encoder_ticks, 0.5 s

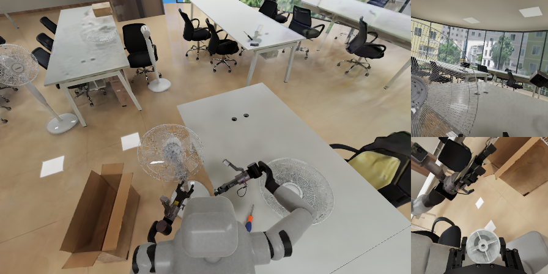R joints 40 50 -56 -86 61 48 67, 336 -71 155, -27 90 -33, 62 -10 -78, 50. L joints 30 23 10 -116 -26 -10 -13, 390 104 171, 86 -51 7, -51 -84 18, 63. Camera -107 5 1189, 65 -3 -76, -9 -100 -3
2506,2619,1412,1067,2738,2593,2815,50,2392,2308,2166,723,1757,1937,1905,63

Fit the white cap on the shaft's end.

2569,2428,1440,1248,2938,2768,2672,38,2286,2329,2230,885,1636,1785,1631,48
